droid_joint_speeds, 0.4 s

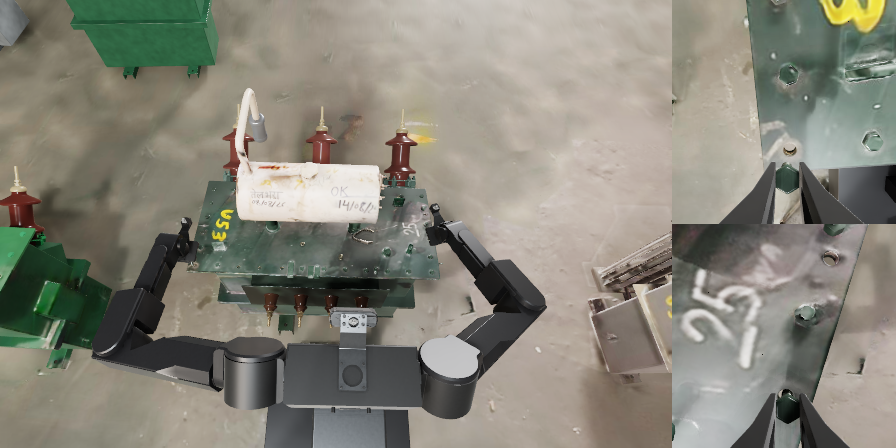R joints -51 47 70 -70 -71 -2 50, 536 -320 10, 35 16 -92, 34 -94 -4, 15. L joints 29 -69 -40 78 72 -2 -67, 403 525 65, 19 1 -98, -7 -100 -2, 15. Camera -93 44 1251, 47 -1 -88, 2 -100 2

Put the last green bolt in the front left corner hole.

[0.00, 0.00, 0.00, 0.00, 0.00, 0.00, 0.00, 1.00, 0.00, 0.00, -0.01, -0.01, 0.00, 0.00, 0.00, 1.00]
